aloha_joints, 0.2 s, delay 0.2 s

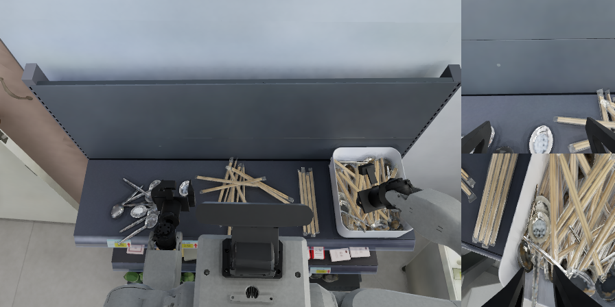R joints -59 -91 87 126 -101 -45 -22, 392 -361 173, 25 18 -95, 32 -94 -9, 26. L joints -30 3 2 -127 5 25 0, 455 232 151, 95 -2 -32, -2 -100 2, 89. Camera -48 19 1330, 46 3 -89, 2 -100 -2
[-0.524, 0.058, 0.034, -2.209, 0.088, 0.443, -0.003, 0.99, -1.032, -1.593, 1.526, 2.203, -1.769, -0.784, -0.388, 0.29]

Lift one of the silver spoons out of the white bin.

[-0.524, 0.058, 0.034, -2.209, 0.088, 0.443, -0.003, 0.99, -1.040, -1.577, 1.511, 2.067, -1.310, -0.919, 0.199, 0.29]
